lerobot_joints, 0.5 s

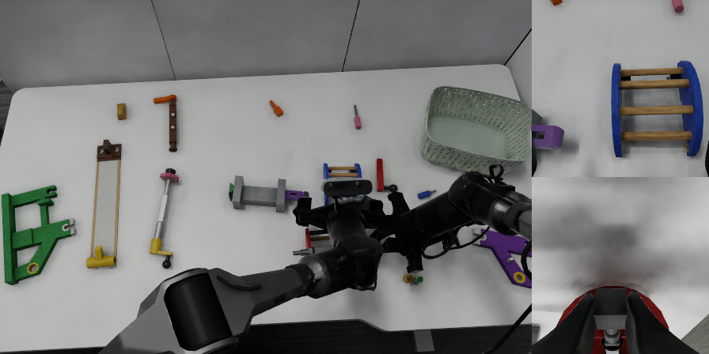R joints 1 101 -43 41 47 56, 252 -193 55, -4 50 -87, -100 -7 1, 18. L joints -66 134 -100 59 56 -96, 334 -115 83, 74 0 -67, -5 -100 -6, 100. Camera 14 11 861, 43 0 -90, -4 -100 -2
{"right_j1.pos": 1.2, "right_j2.pos": 101.4, "right_j3.pos": -43.2, "right_j4.pos": 41.3, "right_j5.pos": 47.2, "right_j6.pos": 55.6, "right_grip.pos": 18, "left_j1.pos": -65.5, "left_j2.pos": 134.5, "left_j3.pos": -100.0, "left_j4.pos": 59.2, "left_j5.pos": 55.6, "left_j6.pos": -95.9, "left_grip.pos": 100}

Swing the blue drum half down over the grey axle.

{"right_j1.pos": 1.2, "right_j2.pos": 101.5, "right_j3.pos": -43.2, "right_j4.pos": 41.3, "right_j5.pos": 47.2, "right_j6.pos": 55.6, "right_grip.pos": 0, "left_j1.pos": -59.1, "left_j2.pos": 135.1, "left_j3.pos": -100.8, "left_j4.pos": 66.8, "left_j5.pos": 49.2, "left_j6.pos": -99.6, "left_grip.pos": 100}
